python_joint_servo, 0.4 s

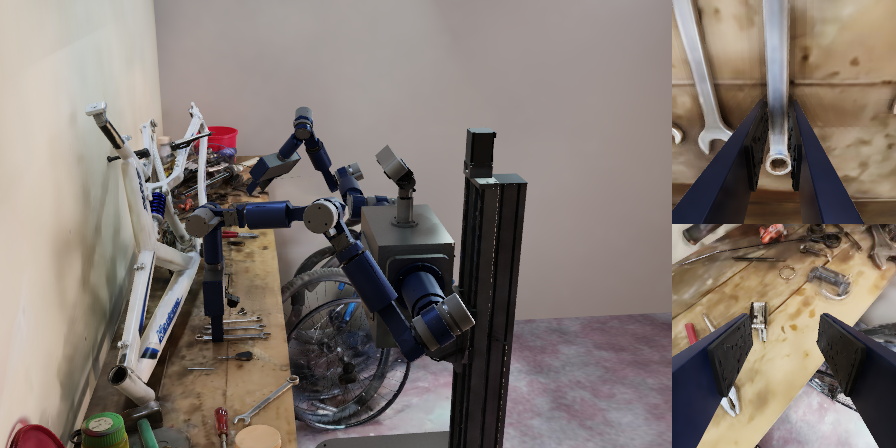R joints -83 0 150 -116 73 129 48, 421 -674 137, 49 -49 -72, -71 -71 0, 50. L joints -57 110 82 -60 -12 -83 -17, 519 101 15, 0 1 -100, 0 100 1, 14. Torso joints 385. Base. Head 0 42. Camera 402 1659 855, -10 -93 -34, -99 11 0
right.servo_j([-1.457, -0.008, 2.619, -2.027, 1.279, 2.259, 0.832])
right.gripper.move(0.050)
left.servo_j([-0.987, 1.926, 1.429, -1.050, -0.205, -1.450, -0.300])
left.gripper.move(0.014)
torso.move(0.385)
base.move(0.000, 0.000, 0.000)
head.move(0.000, 0.731)

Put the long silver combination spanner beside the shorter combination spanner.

left.servo_j([-0.983, 1.926, 1.430, -1.050, -0.205, -1.449, -0.300])
left.gripper.move(0.026)
head.move(0.000, 0.730)
